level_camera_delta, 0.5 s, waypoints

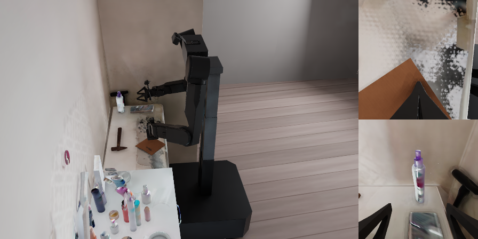R -298 1159 2000, -97 21 -9, -9 0 100, 80. L -168 1275 1648, -13 86 50, 97 1 25, 0. Base. Camera 1292, 0 56 83, 100 0 0

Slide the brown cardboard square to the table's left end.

R500500500501500499501 L489500458497499499500 B500500500
